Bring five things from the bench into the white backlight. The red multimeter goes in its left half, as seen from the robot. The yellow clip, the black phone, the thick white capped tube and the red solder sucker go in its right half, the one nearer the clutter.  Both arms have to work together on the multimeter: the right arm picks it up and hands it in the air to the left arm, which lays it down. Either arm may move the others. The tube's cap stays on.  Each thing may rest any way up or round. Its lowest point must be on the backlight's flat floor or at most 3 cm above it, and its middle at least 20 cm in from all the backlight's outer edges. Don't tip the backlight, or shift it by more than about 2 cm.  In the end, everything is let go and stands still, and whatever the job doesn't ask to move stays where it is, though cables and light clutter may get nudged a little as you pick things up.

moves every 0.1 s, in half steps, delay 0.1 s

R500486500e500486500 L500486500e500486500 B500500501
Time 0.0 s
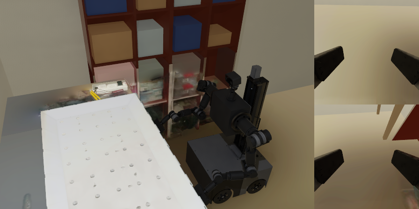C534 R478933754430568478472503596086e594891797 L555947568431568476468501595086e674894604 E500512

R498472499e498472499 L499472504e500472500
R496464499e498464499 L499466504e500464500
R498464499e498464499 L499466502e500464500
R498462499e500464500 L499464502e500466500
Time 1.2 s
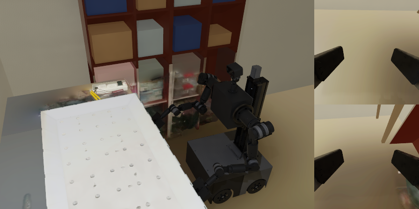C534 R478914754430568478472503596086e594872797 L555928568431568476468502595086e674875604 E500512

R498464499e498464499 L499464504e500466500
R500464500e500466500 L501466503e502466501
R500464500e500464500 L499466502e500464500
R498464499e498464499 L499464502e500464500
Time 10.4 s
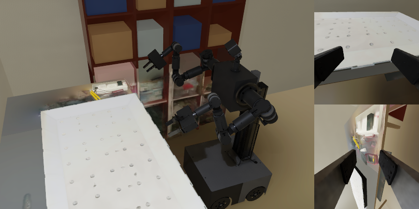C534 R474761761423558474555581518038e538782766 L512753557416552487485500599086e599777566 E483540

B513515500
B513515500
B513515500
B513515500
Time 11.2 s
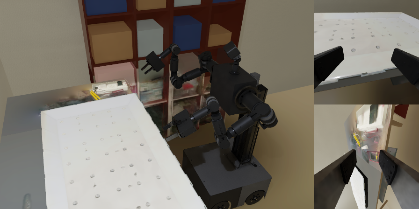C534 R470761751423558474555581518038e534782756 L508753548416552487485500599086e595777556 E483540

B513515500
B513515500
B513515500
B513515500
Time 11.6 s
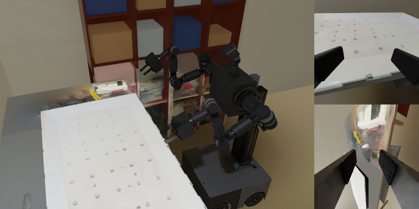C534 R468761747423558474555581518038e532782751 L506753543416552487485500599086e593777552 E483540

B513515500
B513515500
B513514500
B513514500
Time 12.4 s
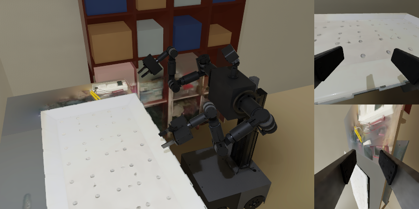C534 R464761737423558474555581518038e528782742 L503753534416552487485500599086e590777542 E483540

B513515500
B514515500
B514515500
B514514500
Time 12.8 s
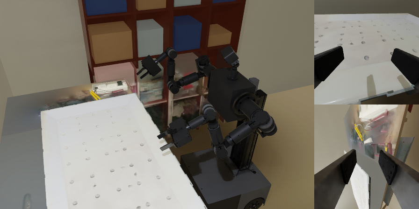C534 R462761732423558474555581518038e527782737 L501753529416552487485500599086e588777538 E483540

B513514500
B513514500
B513515500
B513515500
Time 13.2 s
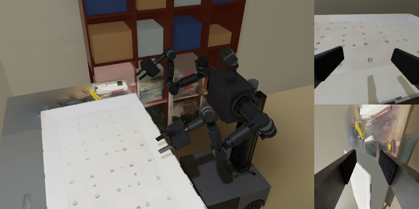C534 R460761728423558474555581518038e524782733 L499753524416552487485500599086e586777533 E483540

B513515500
B513515500
B513515500
B513515500
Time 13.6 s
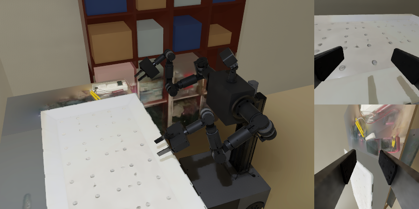C534 R458761723423558474555581518038e523782728 L497753520416552487485500599086e584777528 E483540

B513514500
B513514500
B513514500
B513515500
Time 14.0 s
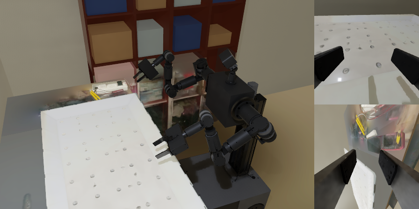C534 R456761718423558474555581518038e521782723 L495753515416552487485500599086e582777523 E483540

B513515500
B513515500
B513515500
B513515500
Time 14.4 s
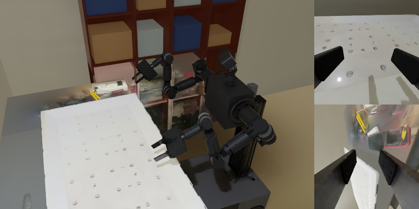C534 R454761714423558474555581518038e519782718 L493753510416552487485500599086e580777519 E483540

B513515500
B513514500
B513514500
B513514500
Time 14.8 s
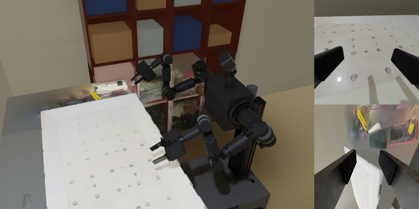C534 R452761709423558474555581518038e517782714 L491753505416552487485500599086e578777514 E483540

B513515500
B513515500
B514515500
B514515500
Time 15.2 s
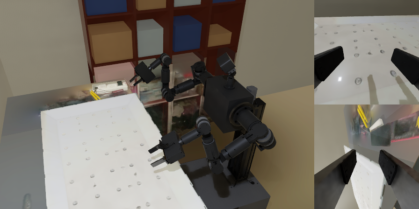C534 R451761704423558474555581518038e515782709 L489753501416552487485500599086e576777509 E483540

B514515500
B513515500
B513514500
B513514500
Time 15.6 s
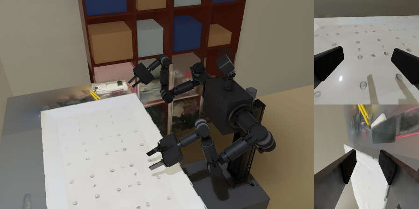C534 R448761699423558474555581518038e513782704 L487753496416552487485500599086e574777505 E483540

B513514500
B513515500
B513515500
B513515500
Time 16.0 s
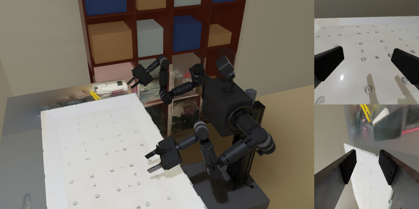C534 R447761695423558474555581518038e511782700 L485753491416552487485500599086e572777500 E483540

B513515500
B513515500
B513515500
B513514500
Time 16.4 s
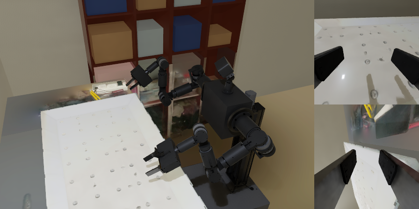C534 R445761690423558474555581518038e509782695 L483753487416552487485500599086e570777495 E483540

B513514500
B513514500
B513515500
B513515500
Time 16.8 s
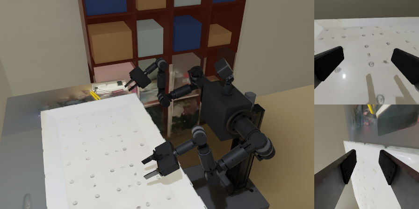C534 R443761685423558474555581518038e507782690 L481753482416552487485500599086e568777491 E483540

B513515500
B513515500
B513515500
B513515500
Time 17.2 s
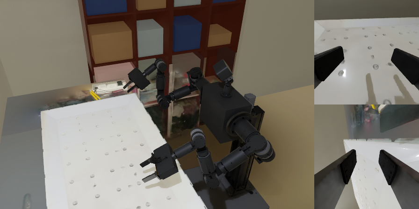C534 R441761681423558474555581518038e505782685 L479753477416552487485500599086e566777486 E483540

B513514500
B510511500
B507507500
B504503500
